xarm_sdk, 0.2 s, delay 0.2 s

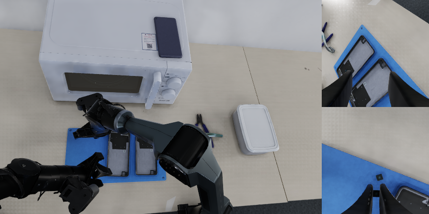R 291 0 39, 13 3 -99, 34 -94 2, 7. L 122 -12 130, 8 -74 -67, -52 54 -66, 41. Camera -5 -10 867, 41 -22 -88, -8 -98 21
right.set_servo_cartesian([290.8, -0.2, 38.6, 179.1, -7.6, 20.2])
right.set_gripper_position(58)
left.set_servo_cartesian([122.0, -11.6, 129.6, -135.3, -20.1, -154.9])
left.set_gripper_position(345)

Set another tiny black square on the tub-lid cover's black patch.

right.set_servo_cartesian([278.4, -36.6, 48.4, 180.0, -7.8, 32.0])
right.set_gripper_position(14)
left.set_servo_cartesian([122.2, -11.8, 129.5, -135.3, -20.1, -154.9])
left.set_gripper_position(361)
